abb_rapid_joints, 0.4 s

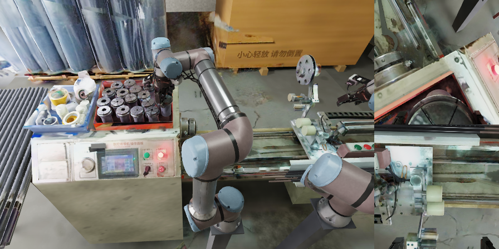R joints 45 -126 110 -94 -71 -41, 374 -341 582, 48 -1 -88, -1 100 -1, 87. L joints 109 -87 73 -75 -90 -42, 427 563 580, -1 0 -100, -87 49 1, 76. Camera -427 496 1288, 70 -3 -71, -4 -100 0
T_ROB_R: MoveAbsJ [45.1,-126.0,109.6,-94.3,-70.9,-41.4], vmax, fine, tool0;
T_ROB_R: g_MoveTo 87.0;
T_ROB_L: MoveAbsJ [108.7,-87.4,73.1,-74.7,-90.2,-41.7], vmax, fine, tool0;
T_ROB_L: g_MoveTo 76.0;

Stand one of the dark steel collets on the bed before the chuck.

T_ROB_L: MoveAbsJ [105.8,-88.5,71.2,-71.9,-90.2,-44.6], vmax, fine, tool0;
T_ROB_L: g_MoveTo 36.1;
